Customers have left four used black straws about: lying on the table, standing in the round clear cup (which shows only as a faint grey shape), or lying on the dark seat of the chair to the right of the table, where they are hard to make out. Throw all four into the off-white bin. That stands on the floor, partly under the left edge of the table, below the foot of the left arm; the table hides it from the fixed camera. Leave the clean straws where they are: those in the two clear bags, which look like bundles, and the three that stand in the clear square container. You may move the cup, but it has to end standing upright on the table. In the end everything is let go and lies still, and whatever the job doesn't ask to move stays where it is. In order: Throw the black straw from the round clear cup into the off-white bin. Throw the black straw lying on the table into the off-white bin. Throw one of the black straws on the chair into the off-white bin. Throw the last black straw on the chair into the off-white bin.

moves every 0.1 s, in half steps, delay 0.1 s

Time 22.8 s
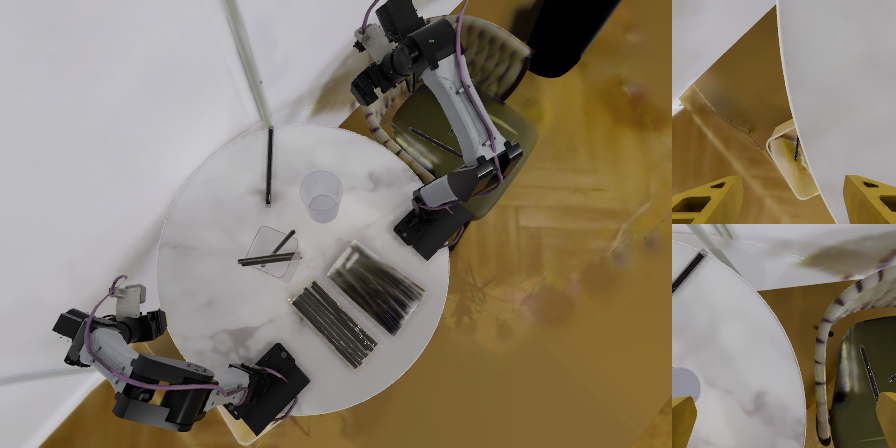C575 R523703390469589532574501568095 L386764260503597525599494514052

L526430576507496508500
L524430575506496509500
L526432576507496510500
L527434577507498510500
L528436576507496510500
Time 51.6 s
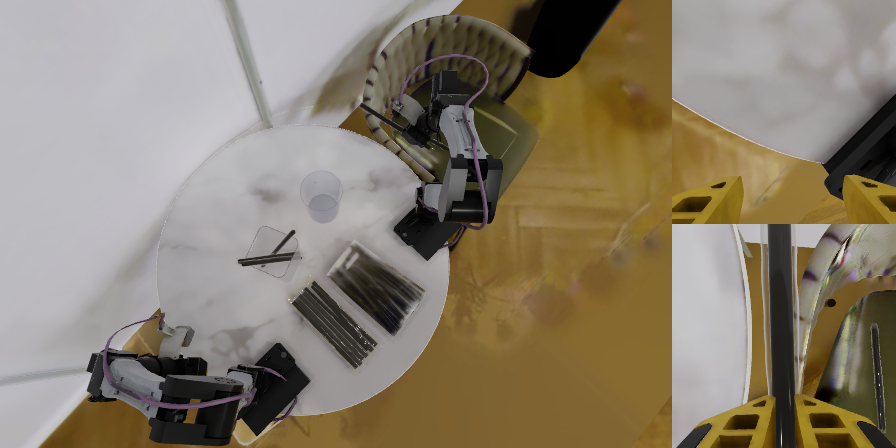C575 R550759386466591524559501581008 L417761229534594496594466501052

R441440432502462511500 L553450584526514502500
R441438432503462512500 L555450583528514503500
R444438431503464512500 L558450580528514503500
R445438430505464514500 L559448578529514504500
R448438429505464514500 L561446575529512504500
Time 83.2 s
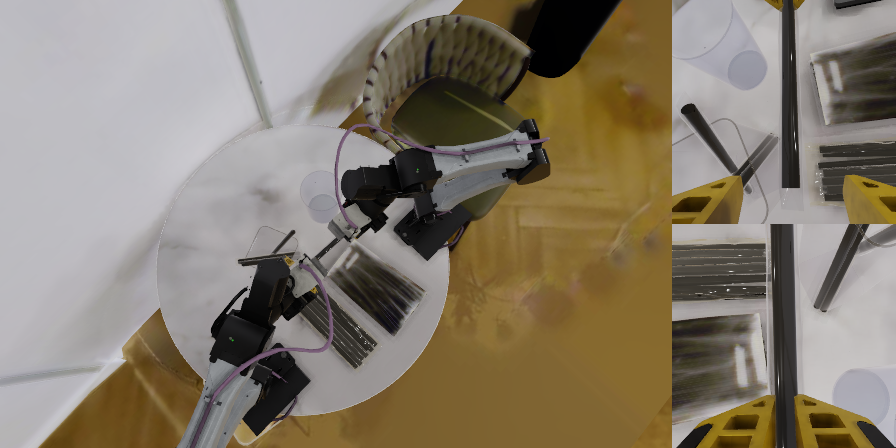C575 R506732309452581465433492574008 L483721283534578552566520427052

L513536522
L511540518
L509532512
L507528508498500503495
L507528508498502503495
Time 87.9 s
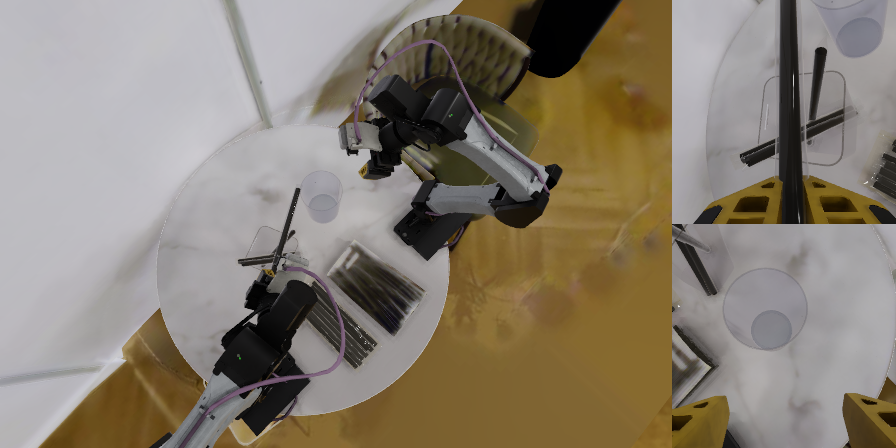C575 R513707346443582499492496600060 L466710281484570569588542477008

R522494581494554488500 L409512495508466489500
R524492582494554488500 L419520495507474488500
R525492583493556490500 L429526492506482489500
R527490582494556491500 L434528491506486489500
R527492582493556490500 L439526492507490490500
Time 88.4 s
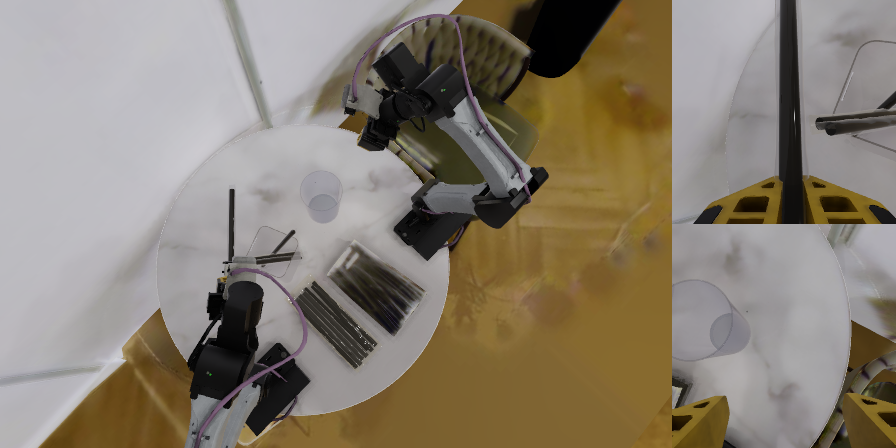C575 R515705363449585514525500597060 L445714279470568567593536505008

R528490583494556491500 L440528493507492490500
R529490586493558492500 L443532493508496493500
R531494585493558492500 L445532494506498495500
R531492585493560492500 L448532494507500498500
R530492587495560494500 L448530496506502499500
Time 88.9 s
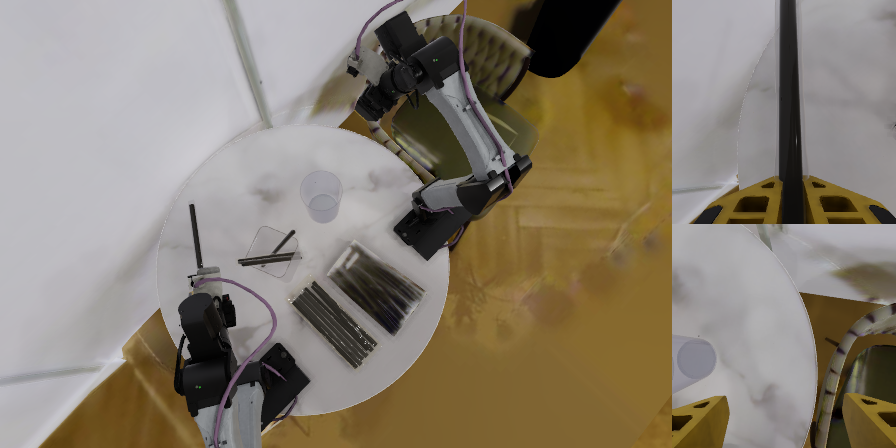C575 R519704379458587524553502585060 L430721274463569562593532520008

R524494558496544495500 L448532494506502499500
R520498530498528496500 L448532494506502499500
R516498509500516497500 L448534489504502498500
R514496505501510496500 L448536486502504497500
R512496504501510496500 L447540484501504496500
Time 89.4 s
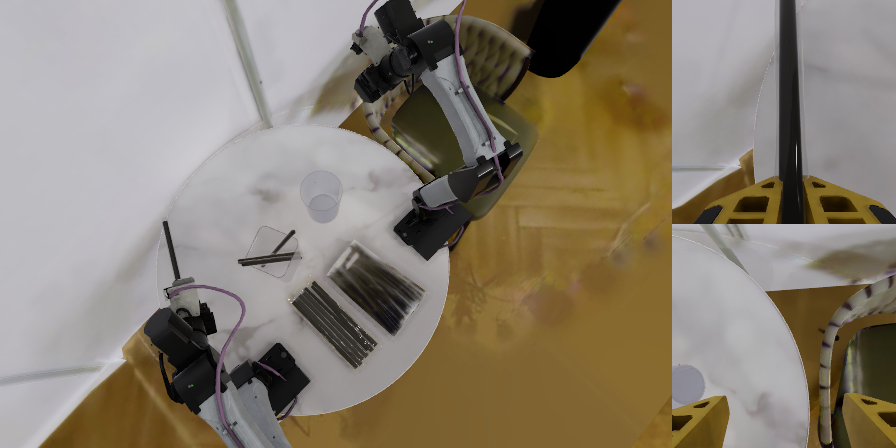C575 R521704389466589530570503571060 L416731267458571556591530530008

R511496506501508496500 L463530493502506497500
R509500502500506497500 L468530489504506495500
R507502500 L463532483505504494500
R506504499 L454542468504500491500
R503504500 L465536479503502492500
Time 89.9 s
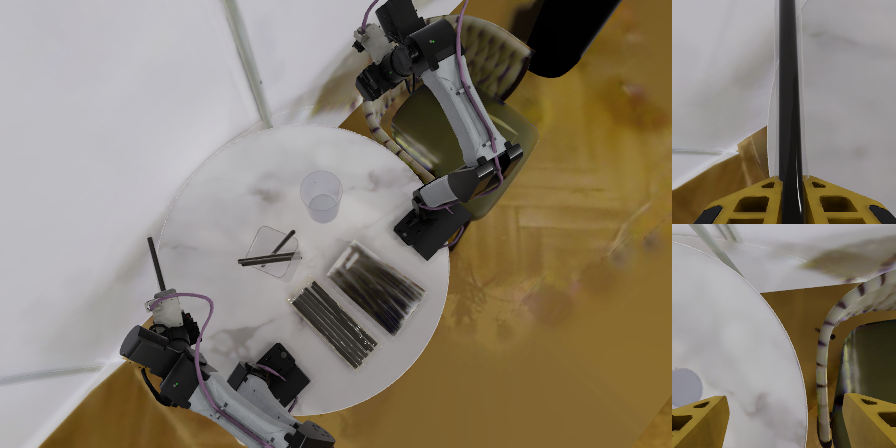C575 R522703390468589532573502568060 L406740260459575552590525535008

L474534478504504491500
L473534475507504490500
L467542461508498489500
L476534472507502490500
L483538473510502490500
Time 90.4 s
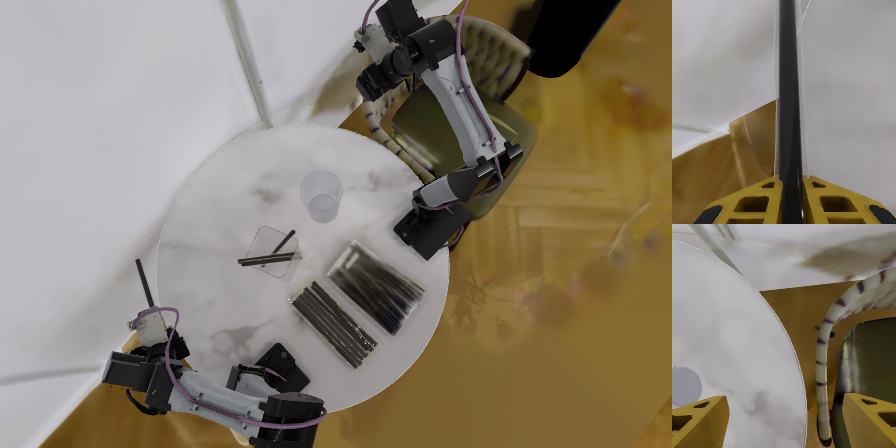C575 R523703389468589532573502568060 L398750251463580547589517542008

L485540466511502488500
L482546454514496485500
L487536468511500488500
L494538471513502490500
L495540466516500489500
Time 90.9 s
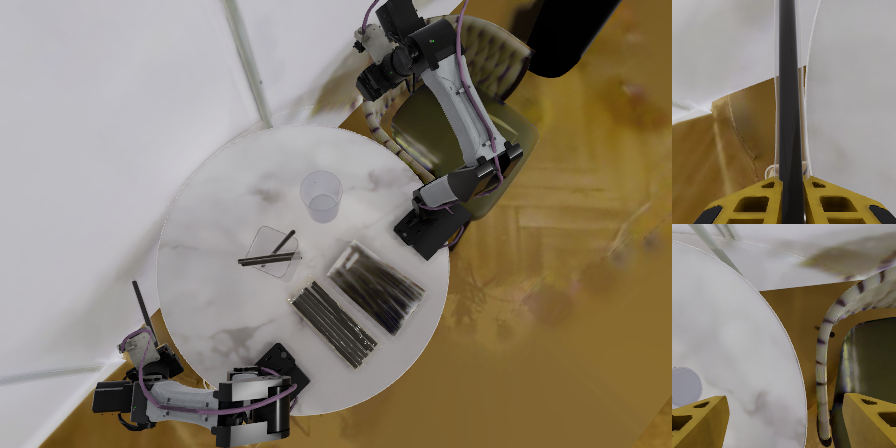C575 R523703390468589532573502568060 L394760241469583547588506548008

L497552453516496485500
L499542467514498488500
L504540471513502490500
L505542469514502491500
L508554459516498485500
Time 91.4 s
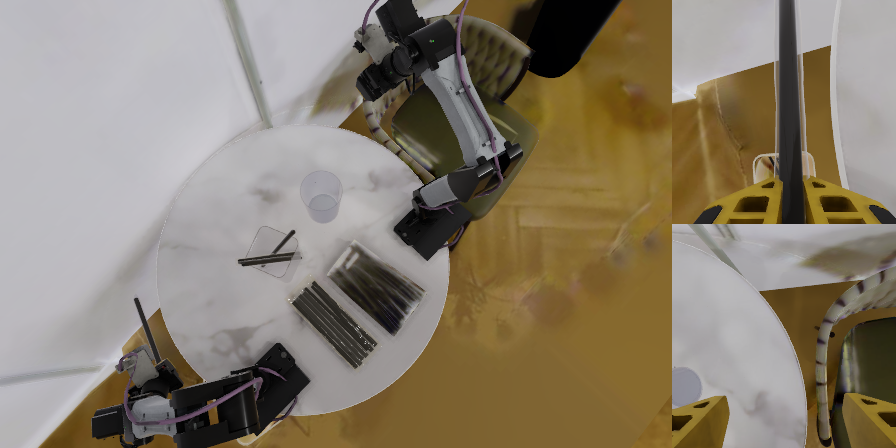C575 R523703390468589532573502568060 L393770231474584548585496553008

L505540469513500490500
L506536472510502493500
L504538468509502494500
L508552459511500488500
L508542469510500490500
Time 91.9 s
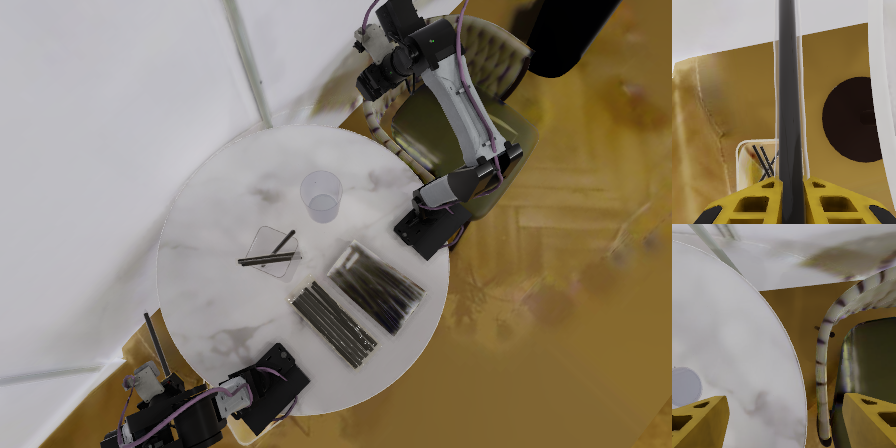C575 R523703390468589532573502568060 L395782222481584551582485555008

L511544471507502490500
L517548467504502491500
L527562460502500487500
L525550469501502488500
L527550470500502490500
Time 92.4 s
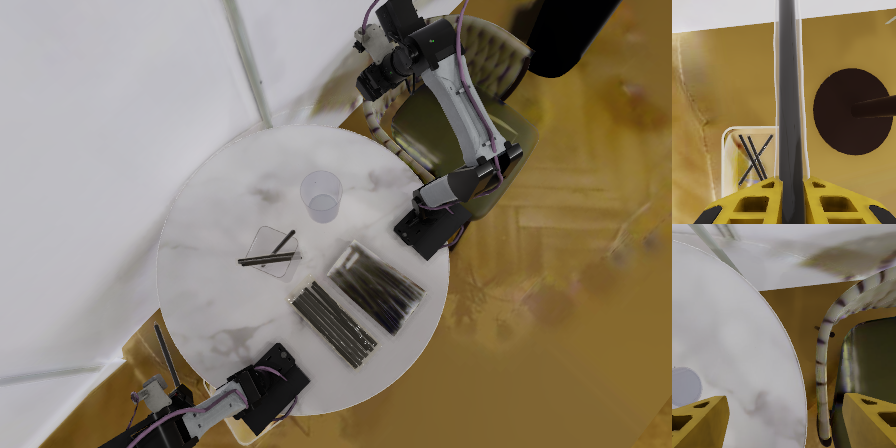C575 R523703390468589532573502568060 L399793215487584552579477557008

L529554467498502489500
L537566463499500484500
L535552473500500487500
L536552475498500489500
L539554471496498489500
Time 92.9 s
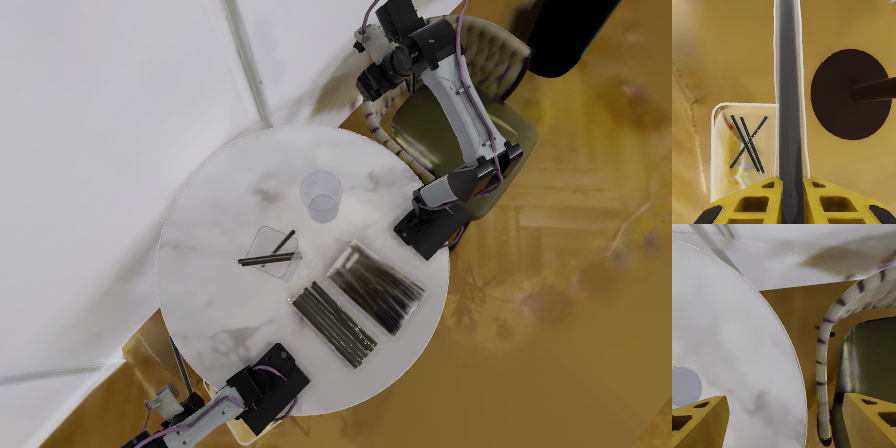C575 R523703389468589532573502568060 L404805208492586550577474558008

L548566468496496485500
L542552477498498486500
L541554475496498489500
L542556474493496490500
L553568472492494487500
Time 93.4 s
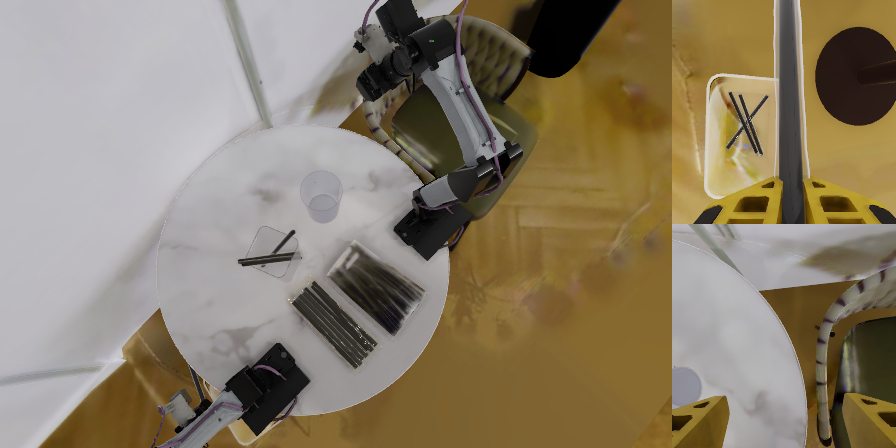C575 R523703389468589532573502568060 L410816201495590544574473562008

L546552482494494488500
L543554479492496491500
L542558477489496492500
L552570476487494490500
L546556485493496490500
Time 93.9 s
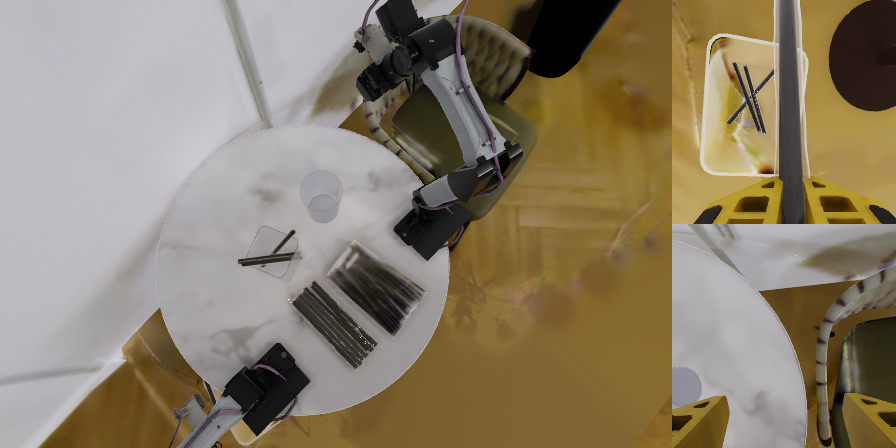C575 R523703390468589532573502568060 L417828195497593536569476568008

L540558483486498492500
L537564477482500494500
L544576478480500493500
L541560485485500494500
L530554483484502495500
